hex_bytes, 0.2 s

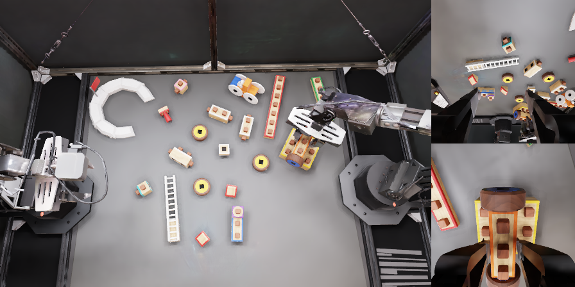R 250 848 283, -2 100 -1, 88 1 -47, 31. L -293 685 138, 45 89 1, -2 0 100, 56. Camera 925, -1 95 31, 100 1 0

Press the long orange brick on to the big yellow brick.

80382D7C67E87E7810FFF80B800806800800800002
